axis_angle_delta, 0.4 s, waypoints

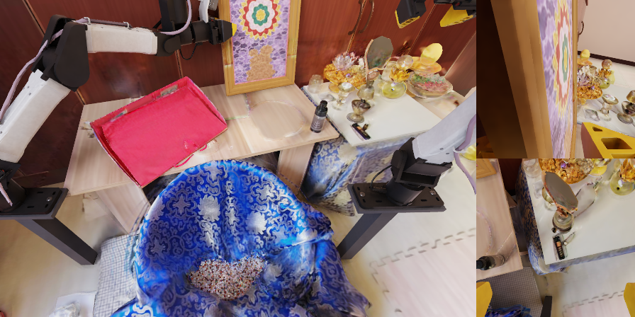R 274 -505 318, 49 0 -87, 2 -100 1, 94. L 509 -59 227, 47 -88 -2, -87 -46 15, 33. Camera -314 -62 507, 67 -2 -74, -2 -100 1

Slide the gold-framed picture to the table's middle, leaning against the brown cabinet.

right position: 0.0 0.0 0.0
left position: -1.0 -1.1 0.0; rotation: 0.10 -0.21 -0.97 9.7; gripper: 2.5
